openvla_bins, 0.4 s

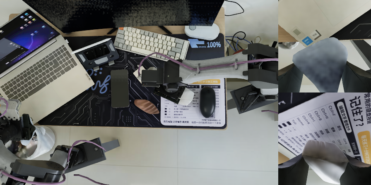R 154 13 931, 9 26 96, 45 -87 19, 44. L -458 140 948, 10 -30 95, 99 6 -8, 60. Camera 1724, -12 -14 -98

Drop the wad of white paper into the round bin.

129 129 141 128 127 129 120 51 162 161 121 113 64 166
